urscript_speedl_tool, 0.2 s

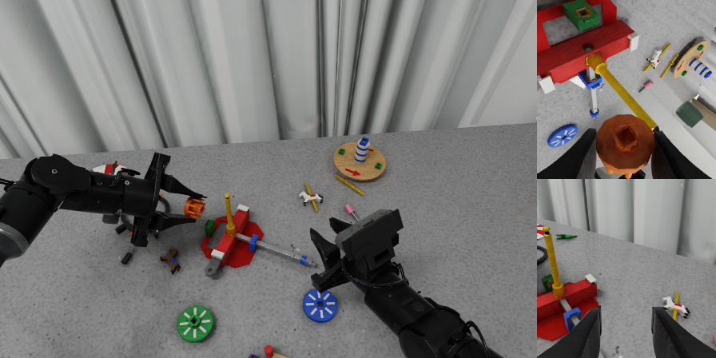R 91 504 335, -50 27 83, 85 -5 52, 33. L -131 507 388, 73 62 29, 26 -64 73, 34. Camera 654, 0 75 66, 100 0 0

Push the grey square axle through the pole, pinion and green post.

speedl(in_tool([-0.045, 0.065, 0.030, 0.11, -0.87, -0.35]), a=5) # right
rq_move(173) # right
speedl(in_tool([0.045, -0.013, 0.114, 0.20, 0.11, 0.00]), a=5) # left
rq_move(255) # left
